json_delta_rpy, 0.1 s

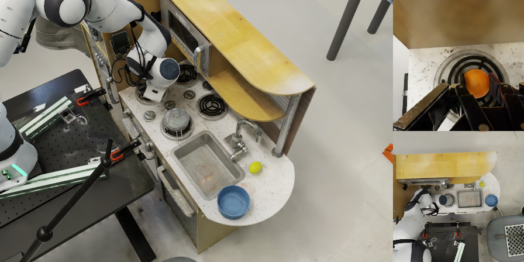R 550 179 116, 0 57 -82, 100 -1 0, 37. Camera 191 -794 1363, 28 46 -84, 86 -51 0

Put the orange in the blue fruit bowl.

{"arm": {"position": {"x": -2.7, "y": -2.7, "z": 8.2}, "rotation": {"roll": -0.4, "pitch": -0.8, "yaw": 0.0}, "grip": 0.00}}
